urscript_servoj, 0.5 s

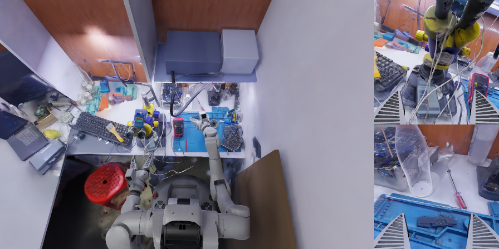R joints -34 3 -12 -104 -12 -73 15, 679 -84 63, 71 20 -68, 29 -96 2, 109. L joints 125 -18 -8 -164 -17 24 -13, 342 258 177, 93 0 -37, 13 -94 32, 119. Camera 58 -6 1338, 40 0 -92, 4 -100 1
servoj([-0.5930, 0.0474, -0.2044, -1.8238, -0.2109, -1.2708, 0.2659]) # right
rq_move(22) # right
servoj([2.1741, -0.3161, -0.1440, -2.8546, -0.2907, 0.4258, -0.2275]) # left
rq_move(2) # left

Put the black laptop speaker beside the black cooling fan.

servoj([-0.5880, 0.1000, -0.1877, -1.7170, -0.2106, -1.1907, 0.2026]) # right
rq_move(45) # right
